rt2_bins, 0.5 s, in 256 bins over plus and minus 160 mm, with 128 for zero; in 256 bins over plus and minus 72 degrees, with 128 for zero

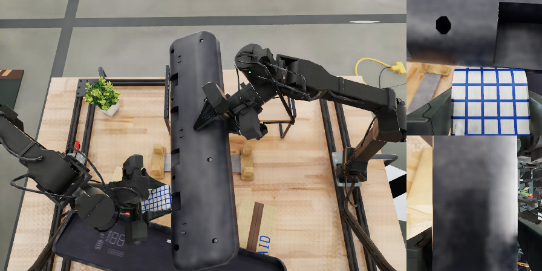R -3 13 370, -42 79 -44, 0 49 87, 53. L -148 103 308, 9 -84 -54, -99 -14 6, 54. Camera -305 13 1015, 41 0 -91, 0 -100 0

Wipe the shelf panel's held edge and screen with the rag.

0 128 128 128 128 128 128 129 156 129 128 128 129 129 129
